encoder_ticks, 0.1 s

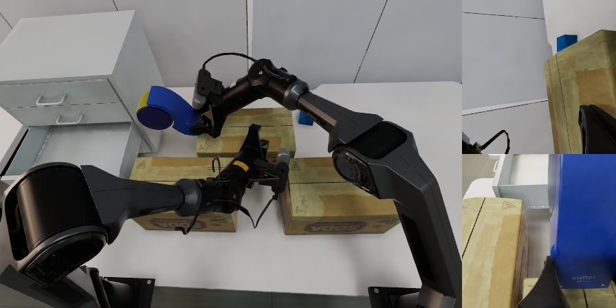R joints 33 140 -123 52 55 -78, 404 149 207, -1 80 -60, 100 0 -1, 58. L joints -60 109 -48 -47 -35 112, 340 -20 187, 81 -41 -43, -42 10 -90, 0. Camera -11 9 705, 53 8 -84, 3 -100 -8
2418,3636,653,2638,2674,1161,58,1361,3286,1498,1518,1651,3325,0

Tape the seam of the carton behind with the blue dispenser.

2411,3600,696,2616,2660,1211,17,1361,3286,1498,1519,1651,3323,0
